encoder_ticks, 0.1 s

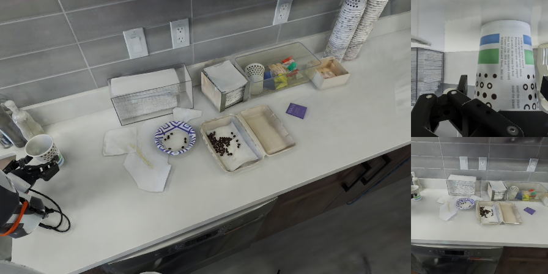R joints 60 28 -12 -122 -104 127 150, 550 367 242, 92 -18 -35, 19 98 0, 88. Camera 23 -131 998, 59 -5 -80, -9 -100 0
2736,2371,1906,665,864,3490,3753,88

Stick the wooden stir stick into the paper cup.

2767,2317,1925,611,896,3453,3742,88
